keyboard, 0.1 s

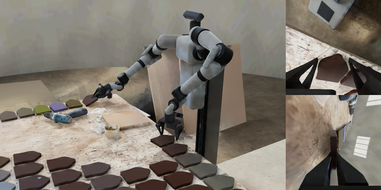R -327 786 2106, -82 43 -39, -39 -90 -19, 11. L 139 812 1596, 0 100 -1, 82 -1 -57, 89. Camera 824, 0 34 94, 100 0 0

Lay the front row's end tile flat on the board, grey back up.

R> z40 L> x42
